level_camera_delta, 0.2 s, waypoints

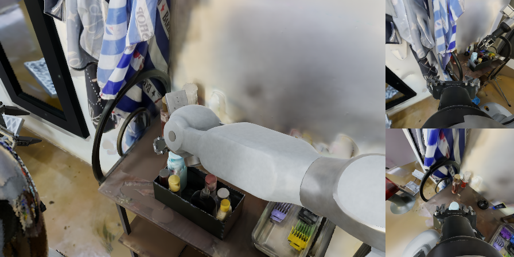R -51 741 590, -17 82 55, 96 0 29, 56. L -397 714 628, 68 59 43, 52 3 -85, 102. Camera 947, 0 75 66, 100 0 0

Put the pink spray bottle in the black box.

R497507616529496514501
